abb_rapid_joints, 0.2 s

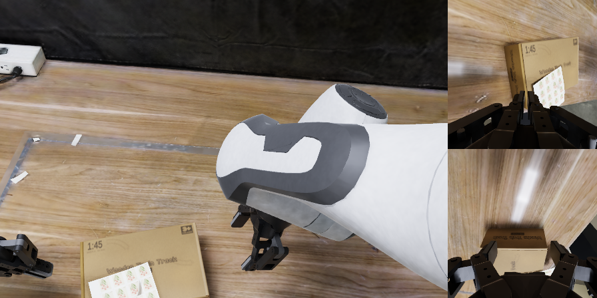R joints 15 13 5 -130 34 138 22, 479 -7 132, -12 37 -92, -96 -29 0, 70. L joints 11 -1 13 -149 -48 127 8, 400 306 140, 13 -60 -79, 9 -79 61, 6. Camera 126 -1 804, 63 5 -77, 10 -100 1
T_ROB_R: MoveAbsJ [15.5,12.8,4.8,-129.8,33.5,138.4,22.2], vmax, fine, tool0;
T_ROB_R: g_MoveTo 70.3;
T_ROB_L: MoveAbsJ [10.7,-1.4,13.2,-148.9,-48.2,127.3,8.0], vmax, fine, tool0;
T_ROB_L: g_MoveTo 6.1;

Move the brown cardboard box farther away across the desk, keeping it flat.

T_ROB_R: MoveAbsJ [15.4,14.3,5.1,-128.5,34.5,138.3,21.3], vmax, fine, tool0;
T_ROB_L: MoveAbsJ [10.8,-0.3,13.4,-148.6,-50.0,127.5,8.0], vmax, fine, tool0;
T_ROB_L: g_MoveTo 0.4;
